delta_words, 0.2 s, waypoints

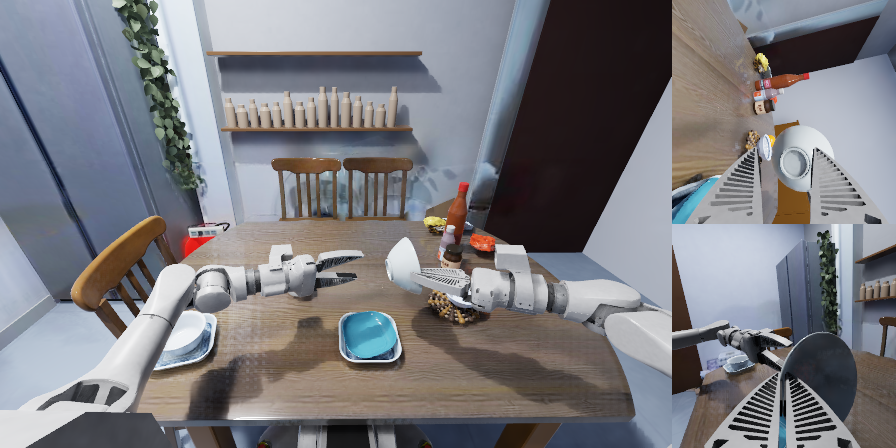R 185 396 495, -91 11 39, 40 10 91, 4. L 47 423 566, 93 10 36, 16 -98 -14, 69. Base. Camera 592, 0 47 88, 100 0 0

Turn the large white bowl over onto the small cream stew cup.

R left 1 down 2 tipnear 1 cw 1 tipleft 2 close 4 L right 16 up 5 near 12 tipnear 2 cw 1 tipright 4 close 1 B500500500
